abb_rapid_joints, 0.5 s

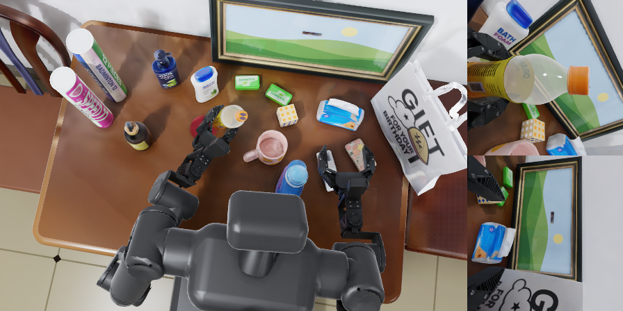R joints 47 -9 -4 -148 -9 21 2, 376 -221 217, 96 15 -24, 15 -99 0, 108. L joints 26 19 -13 -133 -21 27 -12, 425 134 137, 88 -31 -36, -45 -78 -43, 59. Camera 23 42 1534, 19 4 -98, 16 -99 -1
T_ROB_R: MoveAbsJ [46.8,-9.4,-4.3,-148.4,-9.4,20.7,2.4], vmax, fine, tool0;
T_ROB_R: g_MoveTo 108.0;
T_ROB_L: MoveAbsJ [26.2,19.1,-13.0,-132.9,-21.5,27.1,-12.4], vmax, fine, tool0;
T_ROB_L: g_MoveTo 59.3;

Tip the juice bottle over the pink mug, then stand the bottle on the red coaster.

T_ROB_L: MoveAbsJ [29.2,16.1,4.3,-129.2,6.2,24.7,-21.5], vmax, fine, tool0;
T_ROB_L: g_MoveTo 41.8;
